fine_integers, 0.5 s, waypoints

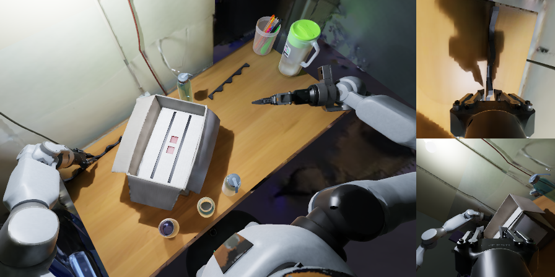R 354 -363 342, 60 78 -16, 32 -42 -85, 32. L 706 224 23, 20 -24 -95, 98 12 17, 20. Camera 147 11 963, 30 -25 -92, -63 -77 0
35380,-36342,34182,-18121,1025,-8653,3191,70646,22391,2259,18987,20950,-713,2025

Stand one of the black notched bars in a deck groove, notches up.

35383,-36336,34205,-18103,1017,-8661,3190,70783,22297,2234,18984,20901,-679,0
